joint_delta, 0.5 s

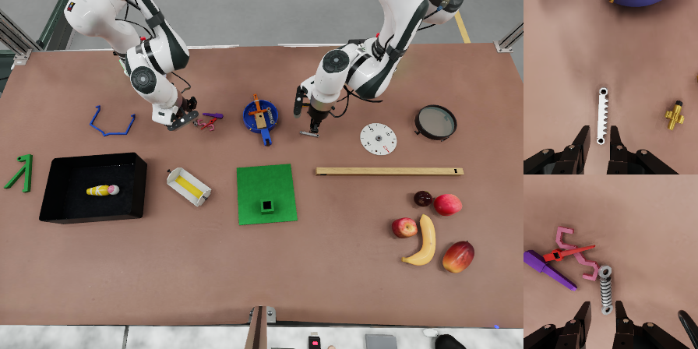R joints 65 1 -28 -155 20 141 -9, 244 -295 67, -30 2 -95, 47 -87 -17, 30. L joints -32 8 -13 -149 7 156 51, 309 217 59, -1 1 -100, -98 19 1, 25. Camera 819 26 939, -33 -2 -94, 0 100 -2

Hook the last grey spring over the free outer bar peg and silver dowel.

R505511498506502499499501 L500494505487499514502499
